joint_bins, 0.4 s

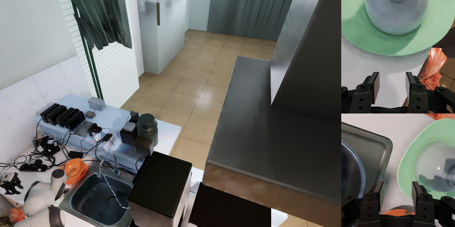R joints 31 13 18 -126 30 150 140, 377 226 162, -6 39 -92, -30 87 39, 34. L joints 23 -10 27 -151 -12 137 78, 285 531 143, 11 -20 -97, -89 -45 -1, 32. Camera 64 -785 1512, 70 28 -66, 37 -93 0

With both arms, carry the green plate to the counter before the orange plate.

128 128 128 129 127 128 129 103 128 128 128 128 128 128 128 97
